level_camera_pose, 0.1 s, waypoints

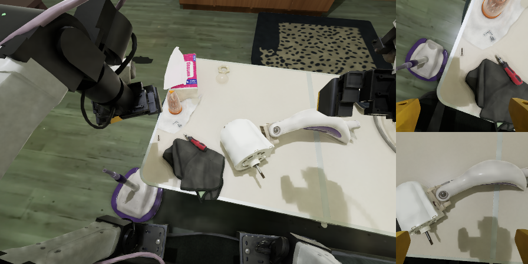R 281 257 184, 6 88 48, 99 -1 -10, 94. L -159 338 228, -2 96 29, 98 -4 21, 78. Camera 573, -2 89 46, 100 2 0
R570564296506588548599499490094 L460584307498596529598496521078

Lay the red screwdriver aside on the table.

L468592307495597522591495542072
